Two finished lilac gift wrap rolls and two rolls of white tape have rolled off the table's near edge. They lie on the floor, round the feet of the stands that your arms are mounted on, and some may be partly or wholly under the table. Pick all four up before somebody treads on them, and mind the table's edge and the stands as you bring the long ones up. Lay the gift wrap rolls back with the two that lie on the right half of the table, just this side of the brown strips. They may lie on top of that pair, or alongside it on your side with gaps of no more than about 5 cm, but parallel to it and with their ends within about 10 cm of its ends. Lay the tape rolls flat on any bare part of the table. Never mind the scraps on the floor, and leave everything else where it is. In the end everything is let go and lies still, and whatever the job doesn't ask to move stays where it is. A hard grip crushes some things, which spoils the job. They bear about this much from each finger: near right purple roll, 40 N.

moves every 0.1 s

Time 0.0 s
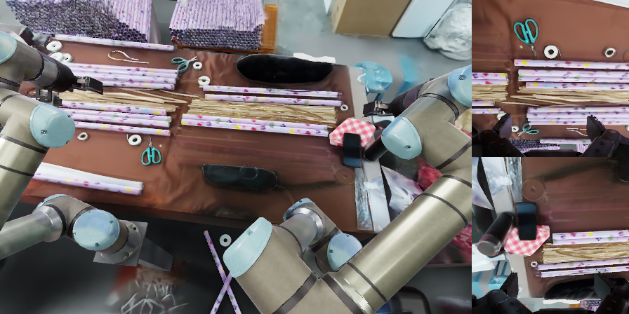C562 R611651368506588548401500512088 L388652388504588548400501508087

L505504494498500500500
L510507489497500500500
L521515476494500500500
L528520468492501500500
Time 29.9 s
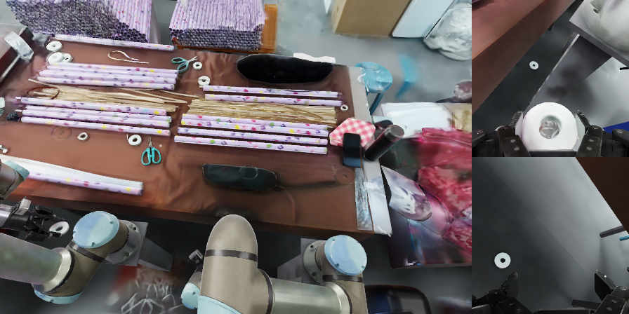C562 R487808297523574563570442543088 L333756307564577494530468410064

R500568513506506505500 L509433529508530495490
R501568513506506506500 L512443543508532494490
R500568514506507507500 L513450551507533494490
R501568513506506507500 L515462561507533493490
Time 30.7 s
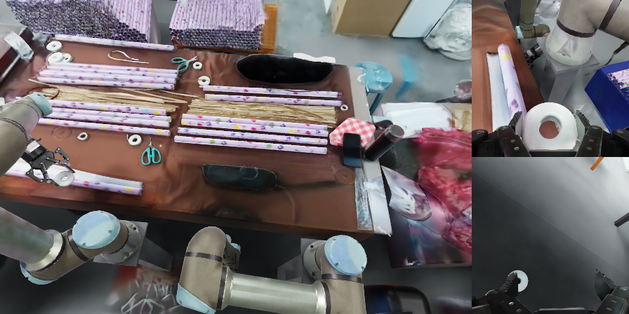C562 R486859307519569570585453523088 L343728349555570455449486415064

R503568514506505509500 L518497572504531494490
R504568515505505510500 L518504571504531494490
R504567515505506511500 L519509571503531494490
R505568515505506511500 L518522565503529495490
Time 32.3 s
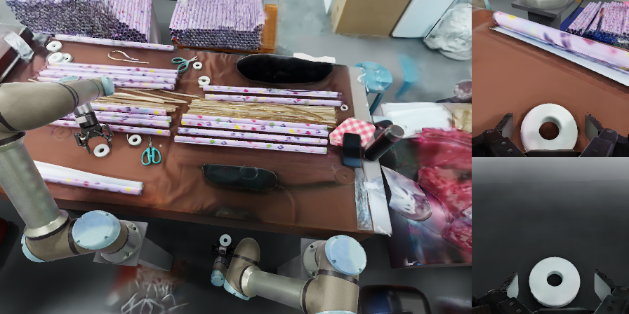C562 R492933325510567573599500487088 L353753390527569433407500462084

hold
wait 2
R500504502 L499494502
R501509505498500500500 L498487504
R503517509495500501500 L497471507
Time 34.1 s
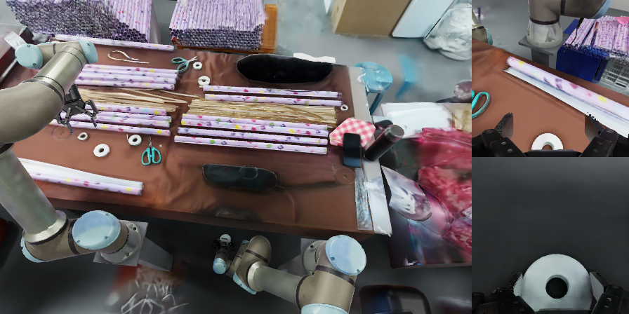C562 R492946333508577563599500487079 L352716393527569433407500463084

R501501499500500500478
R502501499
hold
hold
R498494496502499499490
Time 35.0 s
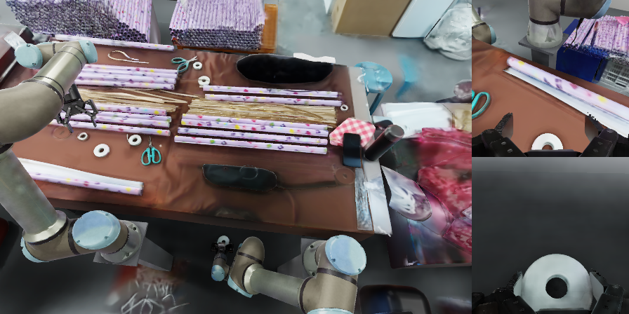C562 R490938329507571570600497492079 L352716392527569433407500463084

R479444482510491495490
R478436483506492495490
R478433484505493495490
R478430485502494496490
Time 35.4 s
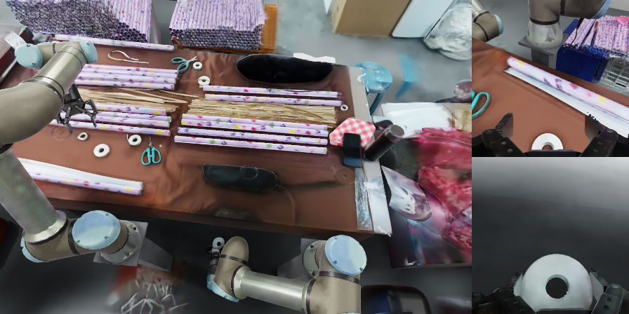C562 R482913322504563577600491503079 L352716392527569433407500463084

R478429485502494496490
R480428486500495496490
R481427486500495496490
R482427486499496497490
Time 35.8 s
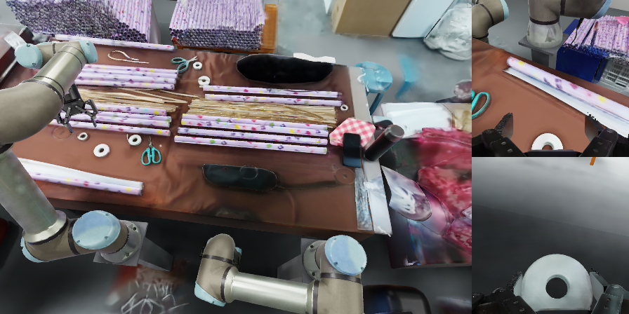C562 R476890317502563578599486509079 L352716392527569433407500463084

R482428486498496498490
R483428486498497499490
R484428486498497499490
R484428485498497499490
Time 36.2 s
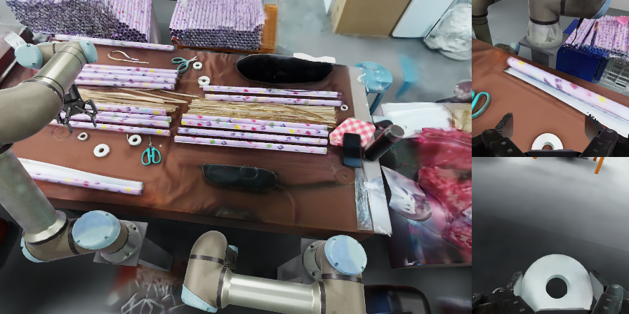C562 R469860311500565576598483514079 L352716392527569433407500463084

R485428485498497499490
R485427485498497500490
R486427486498498501490
R486427486498498501490
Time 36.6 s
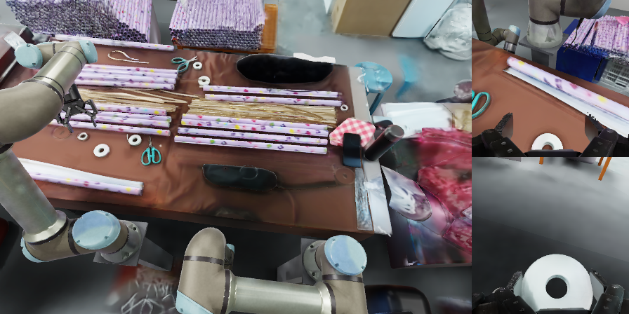C562 R465833306498567574597483518079 L352716392527569433407500463084

R487427486498498502490
R487427486498498502490
R488427487498498503490
R488427488499498503490
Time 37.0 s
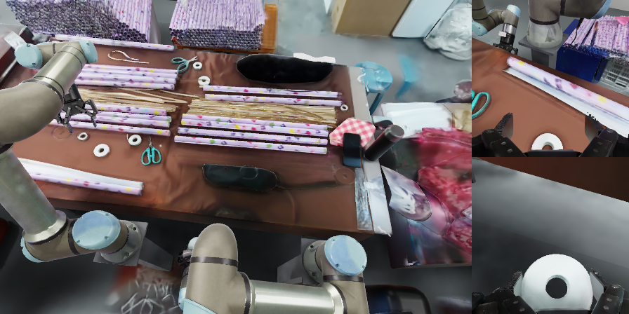C562 R461809302495569573597486520079 L352716392527569433407500463084

R489426489499498503490
R489426491499499504490
R490425493499499504490
R490425496500500505490
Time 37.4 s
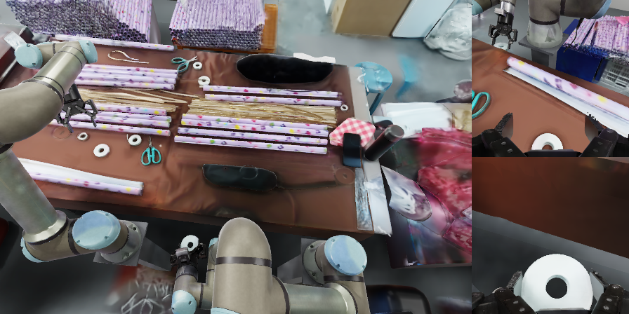C562 R457779298490569571597491522079 L352716392527569433407500463084

R491425499500500505490
R492426506499502506490
R493426511499503505490
R494434528499506505490
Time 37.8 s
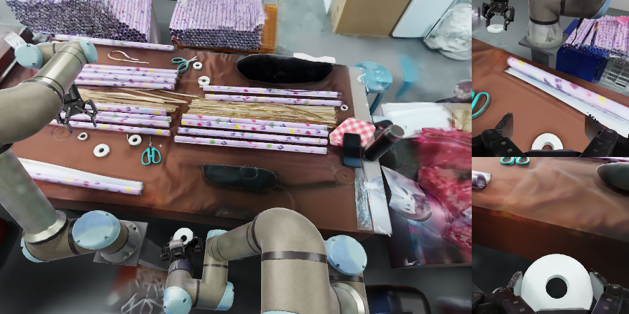C562 R454752301488569571598497520079 L352716393527569433407500463084

R495441540499508504490
R494457558497511503490
R493468565496512501490
R489485572495513500490
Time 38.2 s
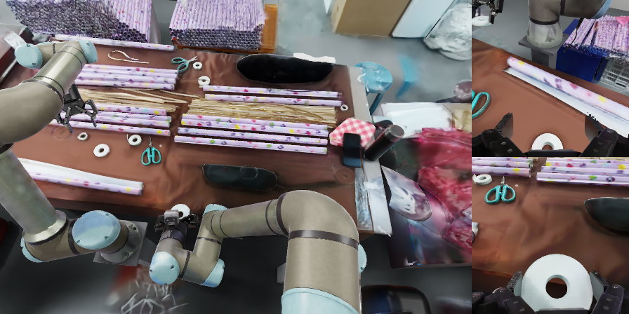C562 R452737322495572569600501506079 L352716393527569433407500463084

R486491572495513500490
R483504571495512500490
R483512568495512499490
R487526552496509499490
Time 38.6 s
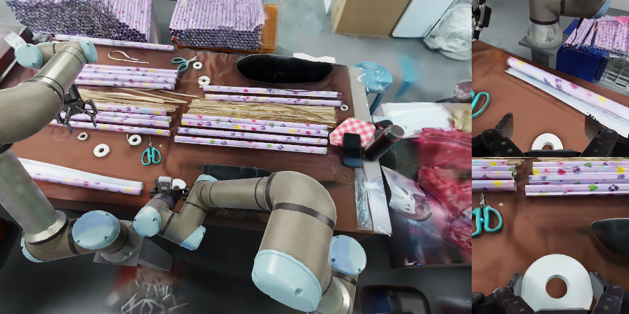C562 R447737344505576565600500492079 L352716393527569433407500463084

R490534538498506500490
R495535517
R497530508
R499522499
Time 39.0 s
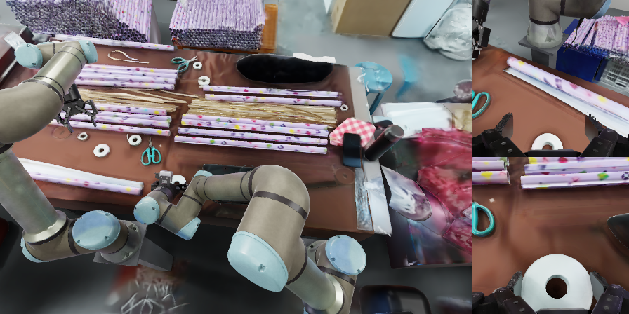C562 R444749354508577564599500487079 L352716393527569433407500463084

R501519498
R500510498500500499514
R500506499500500499509
R499502500500500500509
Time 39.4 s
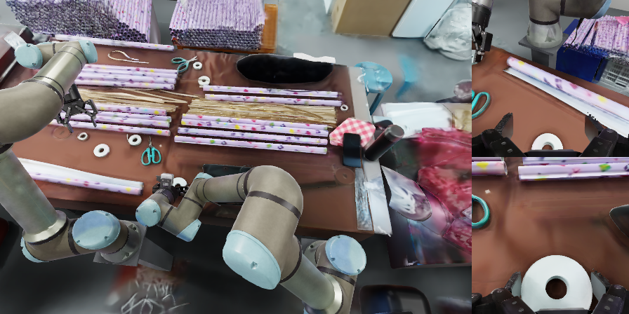C562 R444753353509577564599499487085 L352716393527569433407500463084

R499501500500500500506
hold
hold
hold
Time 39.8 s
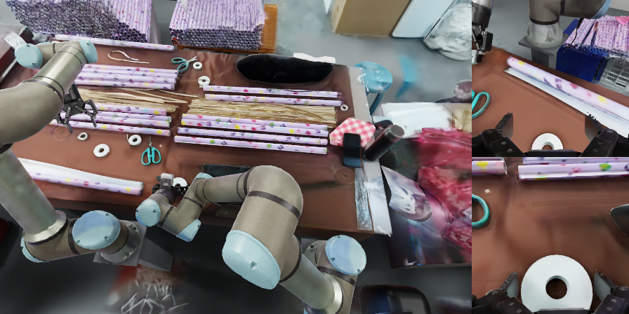C562 R444754353509577563599499487088 L352716393527569433407500463084

hold
R499493498
R498487496
R499472494
R499462493
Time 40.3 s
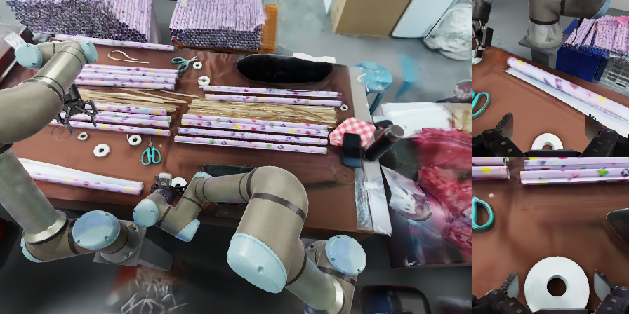C562 R444750352509577563599499487088 L352716393527569433407500463084

R506447494
R511439496
R515440498
R515448499
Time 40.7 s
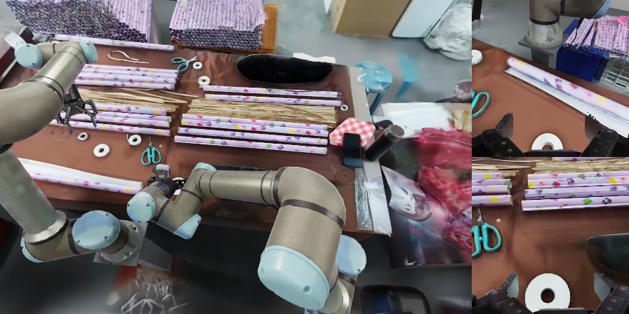C562 R447727350509577564599499487088 L352716393527569433407500463084

R511464499
R508474500
R504488500
R502493500
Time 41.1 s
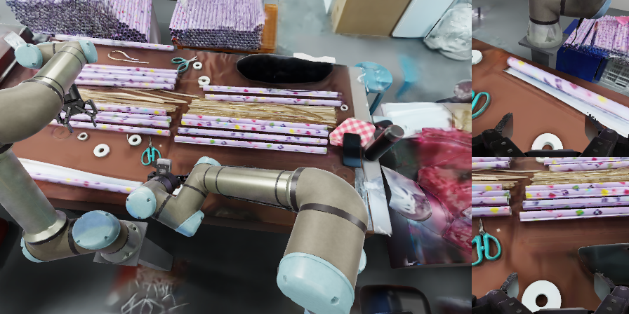C562 R450719350509577564599499487088 L352716393527569433407500463084

hold
hold
hold
hold
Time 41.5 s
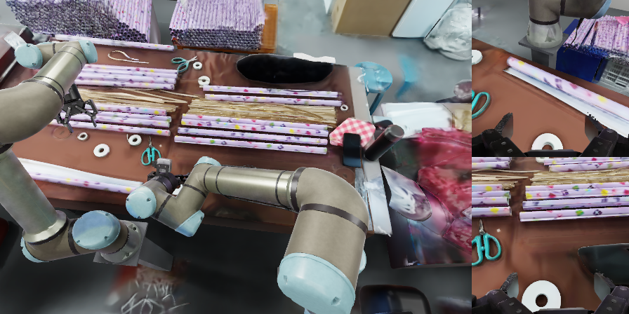C562 R450719350509577564599499487088 L352716393527569433407500463084

hold
hold
hold
hold
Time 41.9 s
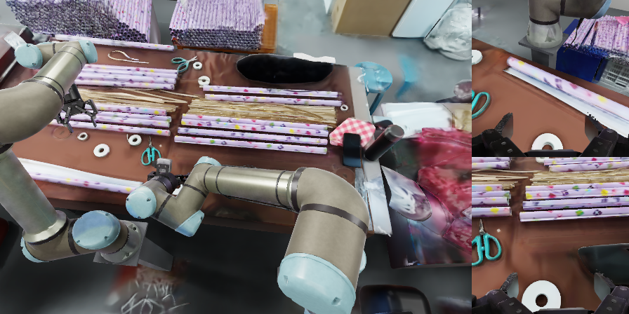C562 R450718350509577564599499487088 L352716393527569433407500463084

hold
hold
hold
hold
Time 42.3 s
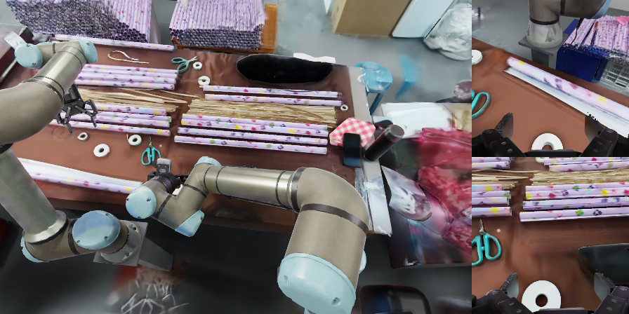C562 R450718350509577564599499487088 L352716393527569433407500463084

done
